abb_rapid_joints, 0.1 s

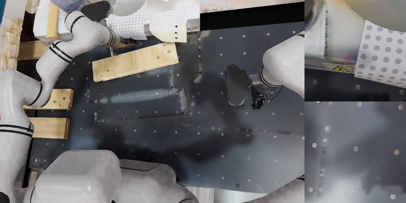R joints 30 66 -101 -92 -104 -100 113, 303 -341 67, 0 0 -100, 99 11 0, 62. L joints -80 -97 122 43 122 77 -229, 522 122 56, 33 6 -94, 13 -99 -1, 62. Camera 150 -192 751, 18 26 -95, 5 -96 -26
T_ROB_R: MoveAbsJ [30.5,65.8,-101.1,-91.8,-104.2,-99.9,113.3], vmax, fine, tool0;
T_ROB_R: g_MoveTo 62.0;
T_ROB_L: MoveAbsJ [-80.5,-97.4,122.4,43.3,122.4,77.2,-228.7], vmax, fine, tool0;
T_ROB_L: g_MoveTo 62.0;

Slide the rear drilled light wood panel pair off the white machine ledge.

T_ROB_L: MoveAbsJ [-82.4,-98.9,122.2,39.8,122.8,76.3,-230.0], vmax, fine, tool0;
